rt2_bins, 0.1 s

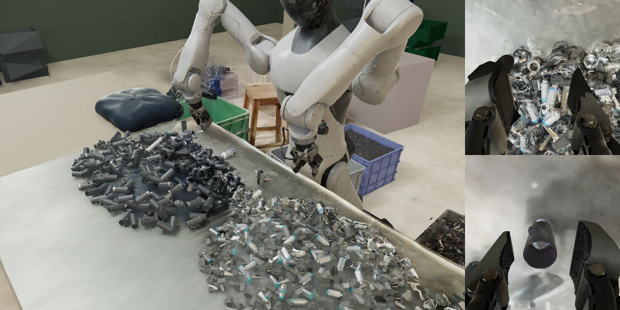R 164 -460 38, -34 -6 -94, -19 98 1, 50. L 244 198 131, -34 -7 -94, -20 98 0, 42. Camera 1087 793 761, -57 -65 -49, -75 66 0

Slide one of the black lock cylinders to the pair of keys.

0 128 126 128 127 128 127 148 128 129 128 128 128 128 165
